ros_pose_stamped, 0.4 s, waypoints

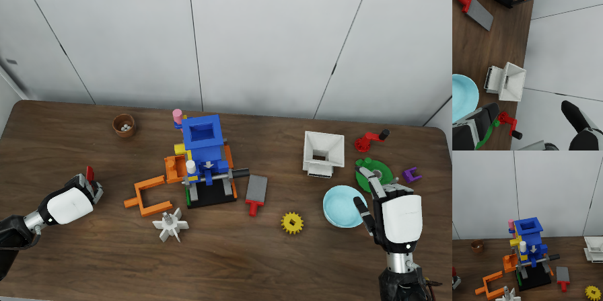R 404 -315 250, 74 38 -55, 54 15 83, 71, tips -13 110 183, -9 201 178, -16 123 108, -30 128 112, -51 130 118. L 434 351 57, 79 11 -60, 15 -99 1, 10, tips 43 146 165, 42 174 161, 39 129 100, 54 131 101, 76 130 103. Camera 102 -56 1005, 44 4 -90, 8 -100 0
right_pose: {position: {x: 0.4038, y: -0.3150, z: 0.2504}, orientation: {x: 0.499, y: 0.725, z: 0.417, w: 0.226}}
right_gripper: {position: 0.0709}
right_thumb: {thumb_x: -0.0134, thumb_y: 0.1104, thumb_z: 0.1831}
right_index: {index_x: -0.0088, index_y: 0.2013, index_z: 0.1778}
right_middle: {middle_x: -0.0162, middle_y: 0.1228, middle_z: 0.1085}
right_ring: {ring_x: -0.0298, ring_y: 0.1283, ring_z: 0.1121}
right_little: {little_x: -0.0510, little_y: 0.1299, little_z: 0.1181}
left_pose: {position: {x: 0.4342, y: 0.3507, z: 0.0568}, orientation: {x: -0.893, y: -0.069, z: -0.444, w: 0.030}}
left_gripper: {position: 0.0099}
left_thumb: {thumb_x: 0.0429, thumb_y: 0.1463, thumb_z: 0.1652}
left_index: {index_x: 0.0418, index_y: 0.1735, index_z: 0.1610}
left_middle: {middle_x: 0.0394, middle_y: 0.1286, middle_z: 0.1003}
left_ring: {ring_x: 0.0543, ring_y: 0.1308, ring_z: 0.1013}
left_little: {little_x: 0.0760, little_y: 0.1302, little_z: 0.1030}

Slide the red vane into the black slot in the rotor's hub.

right_pose: {position: {x: 0.4037, y: -0.3149, z: 0.2505}, orientation: {x: 0.499, y: 0.725, z: 0.418, w: 0.226}}
right_gripper: {position: 0.0758}
right_thumb: {thumb_x: -0.0132, thumb_y: 0.1111, thumb_z: 0.1831}
right_index: {index_x: -0.0088, index_y: 0.2011, index_z: 0.1779}
right_middle: {middle_x: -0.0162, middle_y: 0.1229, middle_z: 0.1084}
left_pose: {position: {x: 0.4317, y: 0.3518, z: 0.0616}, orientation: {x: -0.895, y: -0.068, z: -0.441, w: 0.031}}
left_gripper: {position: 0.0028}
left_thumb: {thumb_x: 0.0432, thumb_y: 0.1455, thumb_z: 0.1655}
left_index: {index_x: 0.0419, index_y: 0.1739, index_z: 0.1612}
